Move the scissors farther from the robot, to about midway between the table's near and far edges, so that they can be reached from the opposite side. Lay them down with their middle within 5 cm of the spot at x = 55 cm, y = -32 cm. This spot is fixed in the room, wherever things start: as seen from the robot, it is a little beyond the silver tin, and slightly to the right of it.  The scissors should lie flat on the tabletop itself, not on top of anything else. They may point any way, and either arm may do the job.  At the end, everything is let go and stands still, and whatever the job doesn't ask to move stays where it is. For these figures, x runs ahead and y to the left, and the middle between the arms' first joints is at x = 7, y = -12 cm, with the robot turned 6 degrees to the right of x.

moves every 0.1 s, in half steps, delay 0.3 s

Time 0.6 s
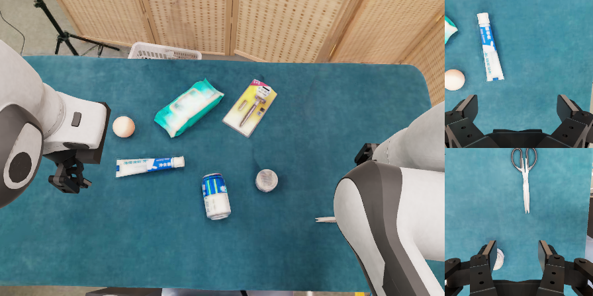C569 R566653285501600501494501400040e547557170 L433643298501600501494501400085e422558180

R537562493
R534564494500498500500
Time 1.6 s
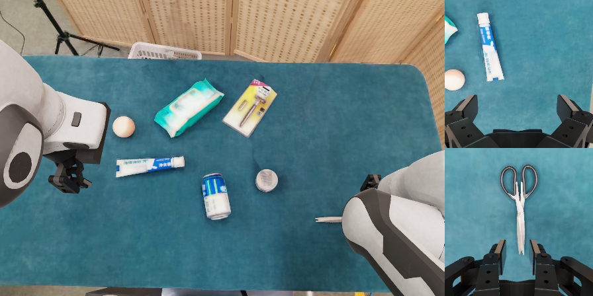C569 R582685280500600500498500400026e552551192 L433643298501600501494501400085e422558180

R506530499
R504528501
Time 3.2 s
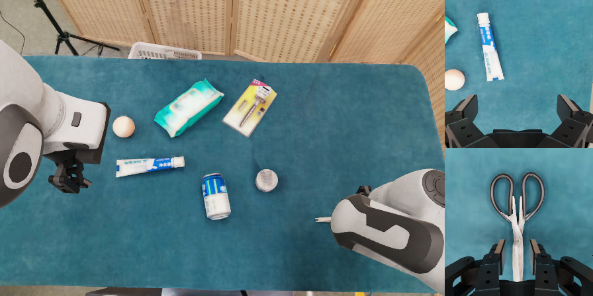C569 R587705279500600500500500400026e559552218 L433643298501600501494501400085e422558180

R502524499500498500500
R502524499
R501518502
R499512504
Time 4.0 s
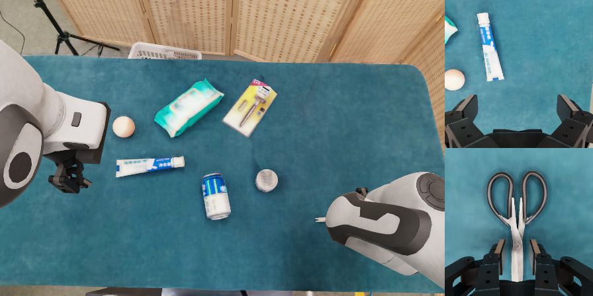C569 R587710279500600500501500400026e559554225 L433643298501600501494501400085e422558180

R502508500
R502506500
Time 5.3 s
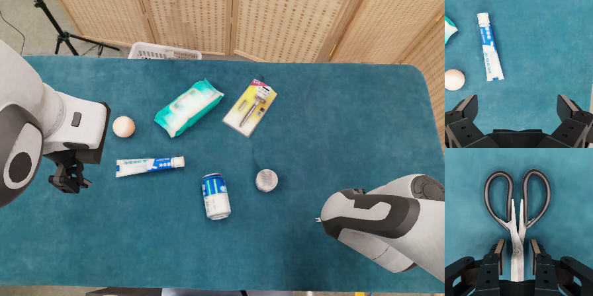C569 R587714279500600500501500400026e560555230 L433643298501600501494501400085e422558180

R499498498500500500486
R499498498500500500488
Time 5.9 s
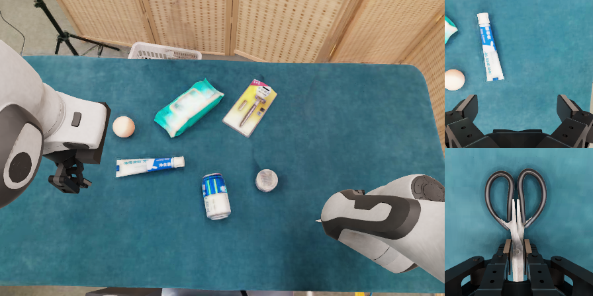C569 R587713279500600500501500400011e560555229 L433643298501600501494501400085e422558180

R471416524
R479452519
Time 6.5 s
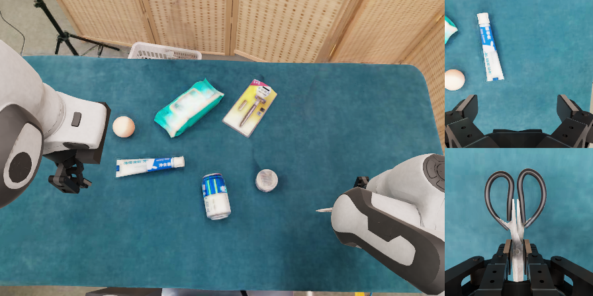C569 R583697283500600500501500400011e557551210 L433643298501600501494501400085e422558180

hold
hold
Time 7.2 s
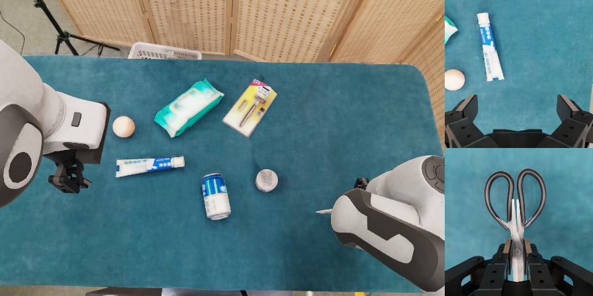C569 R583698283500600500501500400011e557551211 L433643298501600501494501400085e422558180

R465502541
R445502556
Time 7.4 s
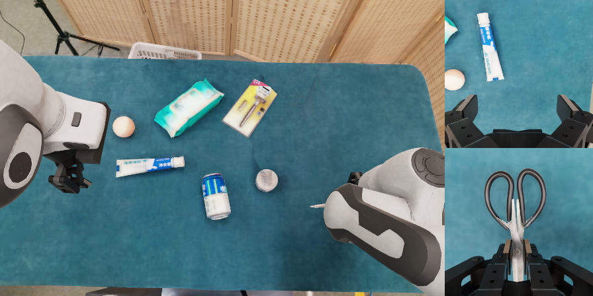C569 R578698288500600500502500400011e556551212 L433643298501600501494501400085e422558180

R459504541
R468504537
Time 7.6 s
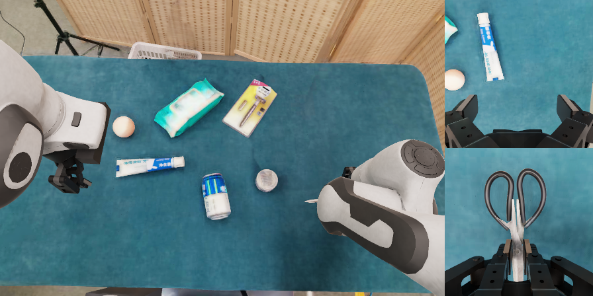C569 R575698291500600500502500400011e556551216 L433643298501600501494501400085e422558180

R465500541
R443502556
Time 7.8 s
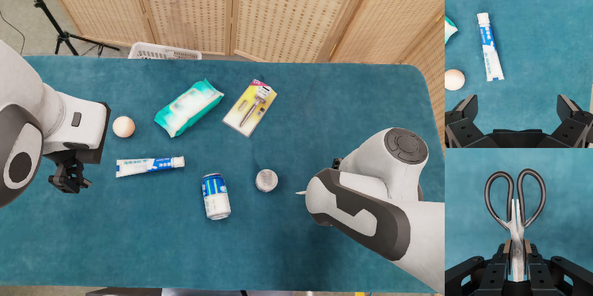C569 R570698297500600500502500400011e555552219 L433643298501600501494501400085e422558180

R457504539
R469504536
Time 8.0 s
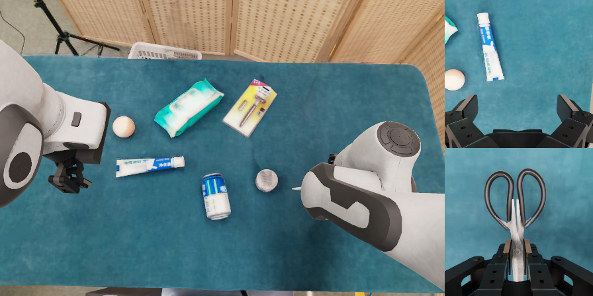C569 R568698300500600500502500400011e554552221 L433643298501600501494501400085e422558180

R465500543
R444502558
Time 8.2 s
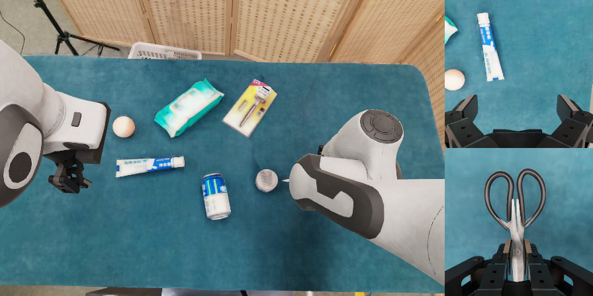C569 R561698305500600500502500400011e553553224 L433643298501600501494501400085e422558180

R457506539
R467506535
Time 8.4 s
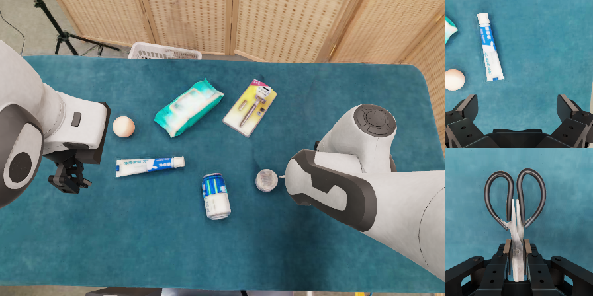C569 R559698308500600500502500400011e552554227 L433643298501600501494501400085e422558180

R463504540
R444504558
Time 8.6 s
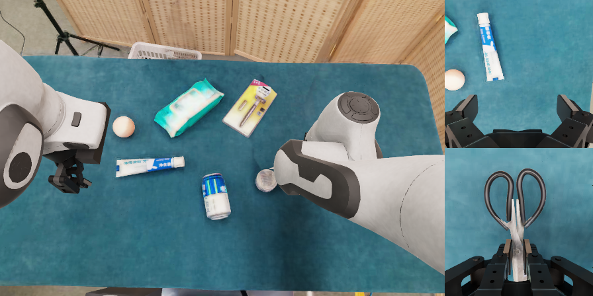C569 R553698314500600500502500400011e550555230 L433643298501600501494501400085e422558180

R459508539
R475526527
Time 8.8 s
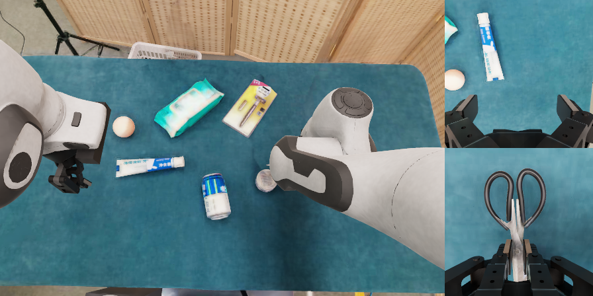C569 R551698317500600500502500400011e550556233 L433643298501600501494501400085e422558180

R483540518
R475548527
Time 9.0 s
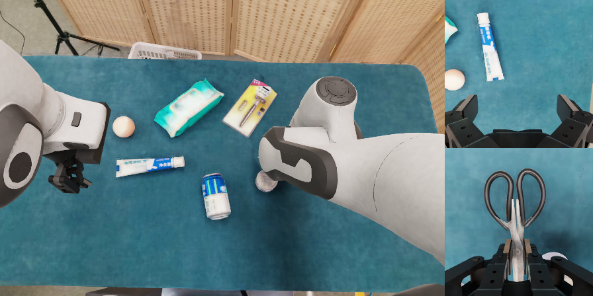C569 R546698323500600500502500400011e548557237 L433643298501600501494501400085e422558180

R476538523
R484520515
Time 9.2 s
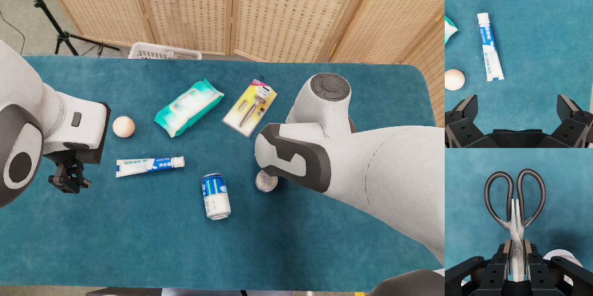C569 R544701324500600500502500400011e547559240 L433643298501600501494501400085e422558180

R492518506
R495522503
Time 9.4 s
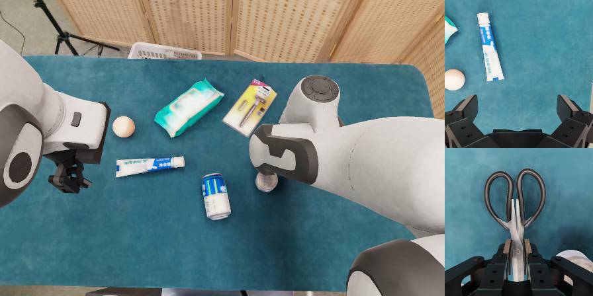C569 R542706327500600500502500400011e546561244 L433643298501600501494501400085e422558180

R495524503
R495520503
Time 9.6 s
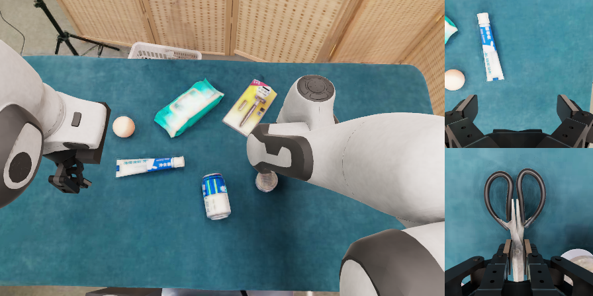C569 R541707328500600500502500400011e546563246 L433643298501600501494501400085e422558180

R495516503
R495518503
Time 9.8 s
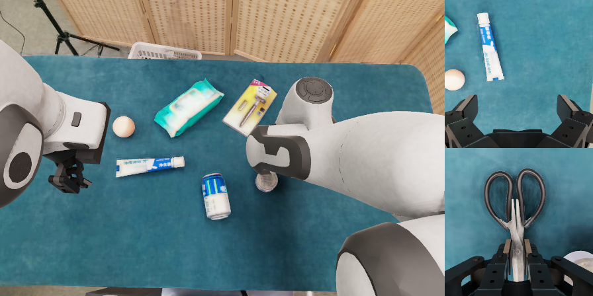C569 R541709328501600500501500400011e546563248 L433643298501600501494501400085e422558180

R495518503
R495514503
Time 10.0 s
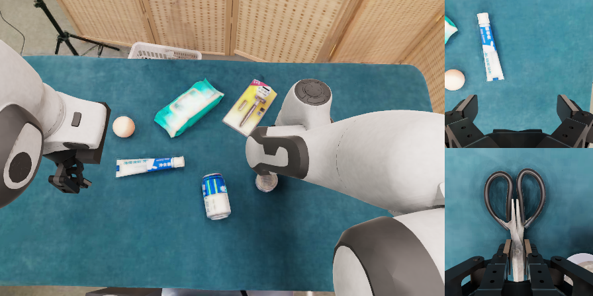C569 R541711328501600500501500400011e546564249 L433643298501600501494501400085e422558180

R498506501
R498502501
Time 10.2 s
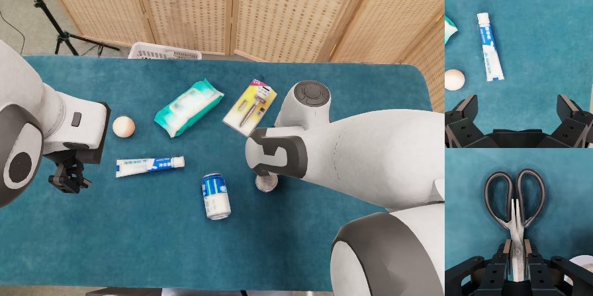C569 R541712328501600500501500400011e545565250 L433643298501600501494501400085e422558180

R496502501
R496502501
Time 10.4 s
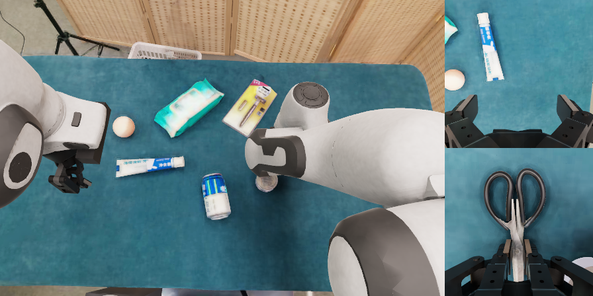C569 R541713328501600500501500400011e545565251 L433643298501600501494501400085e422558180

R496502501
R496502501
R496502501
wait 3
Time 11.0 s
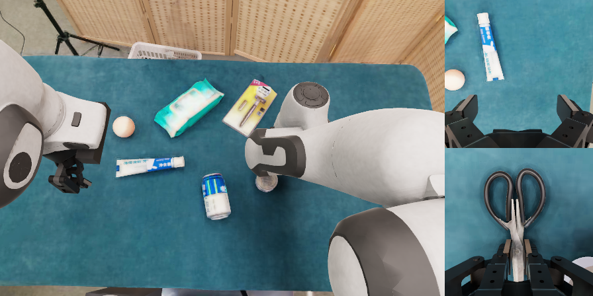C569 R541713328500600500501500400011e545566251 L433643298501600501494501400085e422558180

hold
hold
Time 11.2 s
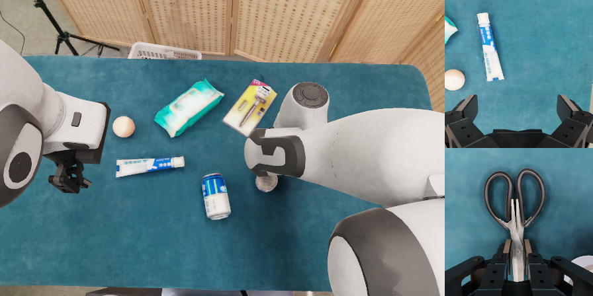C569 R540713328500600500501500400011e545566251 L433643298501600501494501400085e422558180

R500500500500500500522
R500500500500500500522
R500500500500500500522
R500498500500500500513
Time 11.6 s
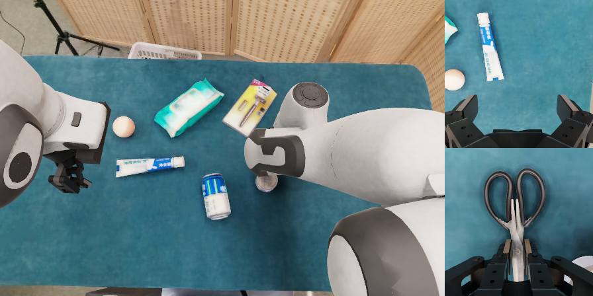C569 R540713328500600500501500400011e545566251 L433643298501600501494501400085e422558180

R500466500500500500520
R500434500500500500516
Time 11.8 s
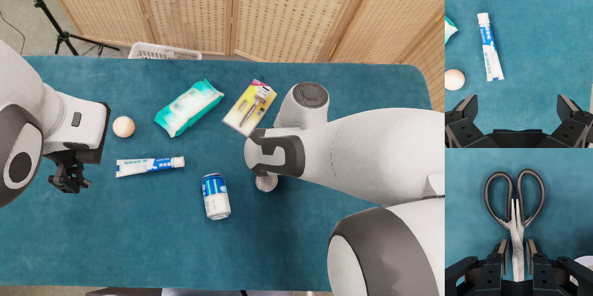C569 R540713328500600500501500400025e545566251 L433643298501600501494501400085e422558180

R501396496498500500540
R504384493498500500540
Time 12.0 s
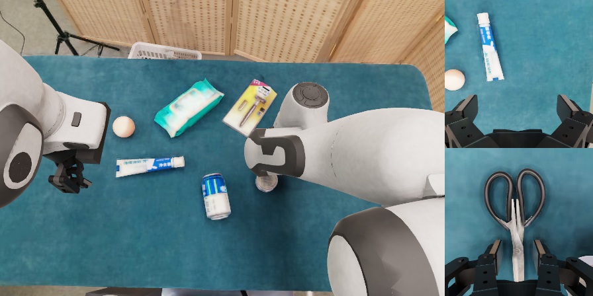C569 R540713328500600500501500400035e545565250 L433643298501600501494501400085e422558180

R504432493498500500532
R503482495499500498524
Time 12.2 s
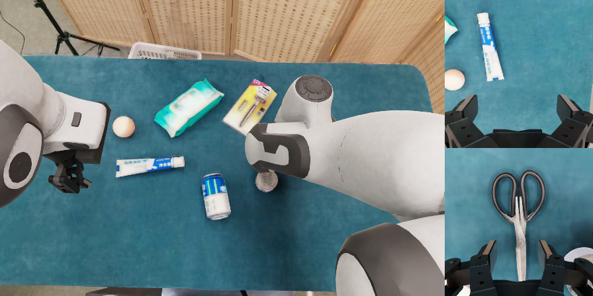C569 R540705329500600501501501400048e546562245 L433643298501600501494501400085e422558180

R503516497499500498515
R502508500500500498506
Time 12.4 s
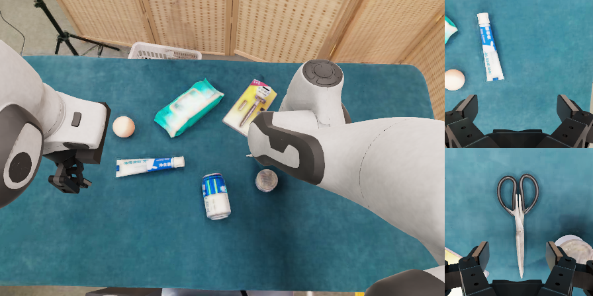C569 R540693329499600500501500400065e547558238 L433643298501600501494501400085e422558180

R500494500
R500496498
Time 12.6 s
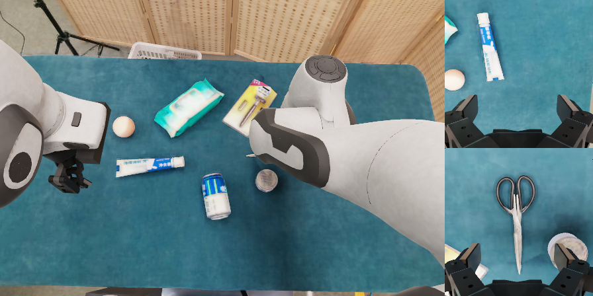C569 R540693328500600500502500400081e547557237 L433643298501600501494501400085e422558180

hold
hold
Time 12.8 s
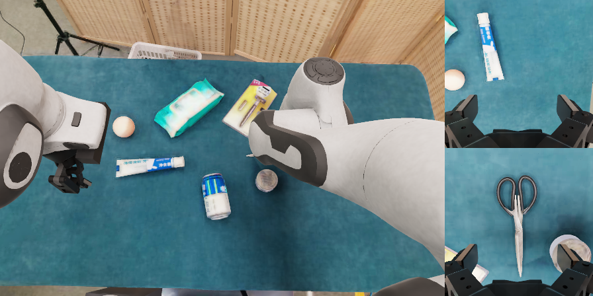C569 R540694328500600500502500400084e547558238 L433643298501600501494501400085e422558180

hold
hold
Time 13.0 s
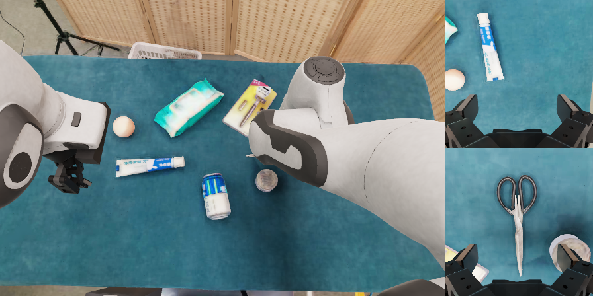C569 R540693328500600500502500400084e547558237 L433643298501600501494501400085e422558180

hold
hold
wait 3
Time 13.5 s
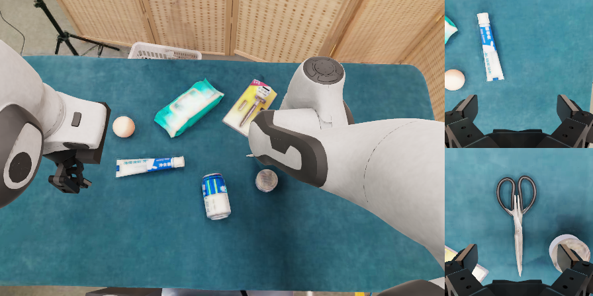C569 R540694328500600500502500400084e547558237 L433643298501600501494501400085e422558180

hold
hold
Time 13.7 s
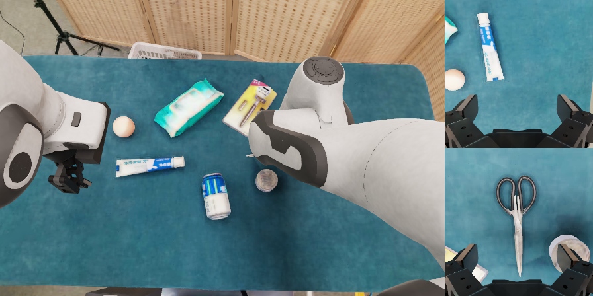C569 R540694328500600500502500400084e547558237 L433643298501600501494501400085e422558180

hold
hold
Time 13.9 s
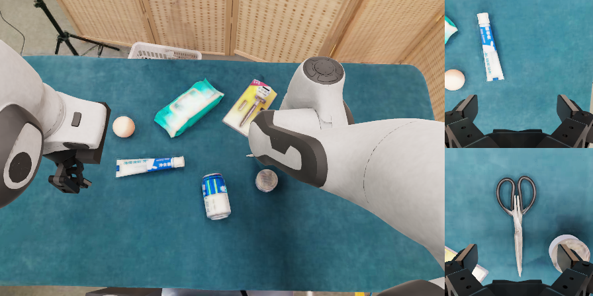C569 R540694328500600500502500400084e547558237 L433643298501600501494501400085e422558180

done
